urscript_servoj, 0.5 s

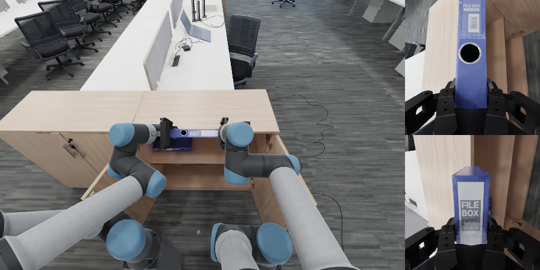R joints -182 -116 139 -154 -81 89, 418 -89 597, 65 14 -75, -76 0 -66, 35. L joints -214 -116 142 -164 -92 65, 415 124 600, 59 -44 -67, -75 0 -66, 35. Camera -126 -38 1229, 64 4 -76, 3 -100 -3
servoj([-3.1750, -2.0169, 2.4173, -2.6819, -1.4090, 1.5494]) # right
rq_move(151) # right
servoj([-3.7318, -2.0188, 2.4854, -2.8645, -1.6083, 1.1372]) # left
rq_move(151) # left

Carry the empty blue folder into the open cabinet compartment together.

servoj([-3.2780, -1.7291, 2.6060, -3.1171, -1.3472, 1.4633]) # right
rq_move(255) # right
servoj([-3.7828, -1.6076, 2.6203, -3.3906, -1.5835, 1.0902]) # left
rq_move(255) # left
